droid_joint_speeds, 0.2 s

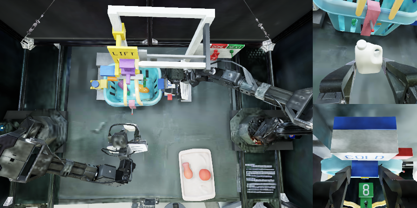R joints -39 3 35 79 29 -102, 192 -63 138, 1 78 -62, -100 1 0, 43. L joints -24 23 14 52 81 -147, 6 77 108, 81 -9 -57, 6 -97 23, 39. Camera 1 -1 899, 14 -3 -99, 0 -100 3

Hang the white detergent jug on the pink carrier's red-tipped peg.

[-0.01, 0.01, 0.00, 0.01, 0.01, -0.02, 1.00, 0.12, -0.04, 0.11, 0.08, -0.13, -0.01, 1.00]
